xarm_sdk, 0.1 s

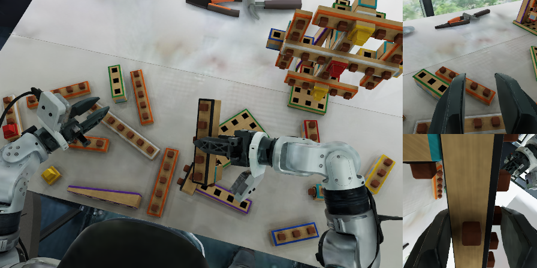R 281 4 171, 9 91 -42, -49 40 77, 43. L 316 236 151, 86 -46 -22, -48 -88 -3, 27. Camera 90 -33 687, 37 9 -92, 24 -97 0
right.set_servo_cartesian([281.1, 4.1, 171.3, 118.2, 28.5, -171.2])
right.set_gripper_position(442)
left.set_servo_cartesian([315.5, 235.6, 150.8, -172.4, -76.9, -35.9])
left.set_gripper_position(276)

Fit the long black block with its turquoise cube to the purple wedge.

right.set_servo_cartesian([281.0, 4.1, 171.2, 118.2, 28.5, -171.2])
right.set_gripper_position(0)
left.set_servo_cartesian([306.6, 265.1, 146.2, -180.0, -73.3, -20.9])
left.set_gripper_position(281)
